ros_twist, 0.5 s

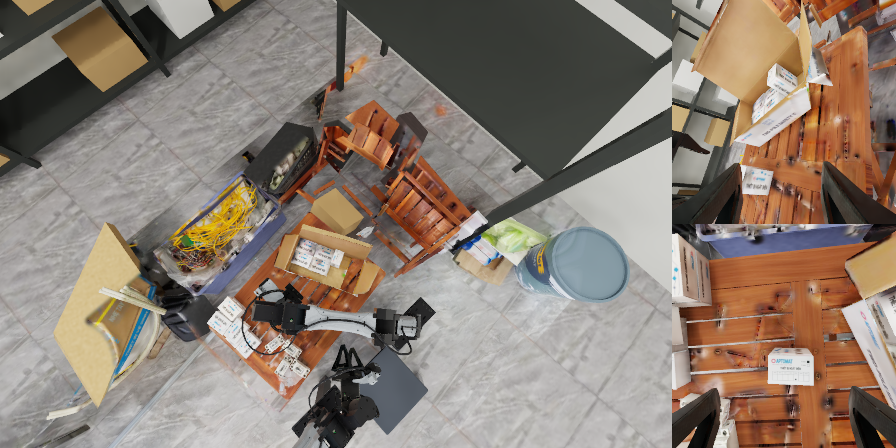R 384 60 168, 38 8 -92, 7 -100 -6, 83. L 114 -2 178, 71 -61 -35, -60 -26 -76, 50. Camera 252 -73 1255, 18 -17 -97, -68 -73 0

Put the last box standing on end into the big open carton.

right_twist: {linear: {x: 0.000, y: 0.000, z: 0.000}, angular: {x: 0.00, y: 0.00, z: 0.00}}
right_gripper: {position: 0.084}
left_twist: {linear: {x: -0.002, y: -0.001, z: -0.001}, angular: {x: 0.01, y: 0.00, z: 0.01}}
left_gripper: {position: 0.050}
